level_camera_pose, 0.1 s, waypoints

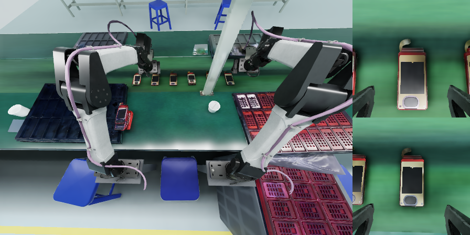R 363 440 505, 0 83 56, 100 1 -1, 75. L -164 465 542, 1 82 57, 100 -1 -1, 75. Camera 558, -2 91 42, 100 2 0
R591610376500583556600501499075 L459616385501582557600499499075

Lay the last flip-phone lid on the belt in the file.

R591610376499583556600501500076 L459610379501583555600500498076
